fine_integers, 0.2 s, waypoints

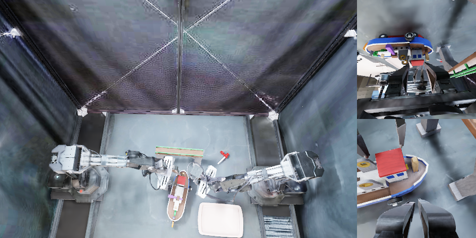R 6 -94 97, 25 49 -83, 89 -45 -1, 3. L 1 -2 133, -10 -49 -87, 98 -19 0, 43. Camera -222 6 1251, 44 0 -90, 2 -100 1
604,-9430,9675,-23420,-14344,-7012,346,109,-238,13289,21298,17521,-5712,4296

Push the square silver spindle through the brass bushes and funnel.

239,-9154,9896,-23269,-14498,-7033,316,542,15,13590,21116,17608,-5703,4330
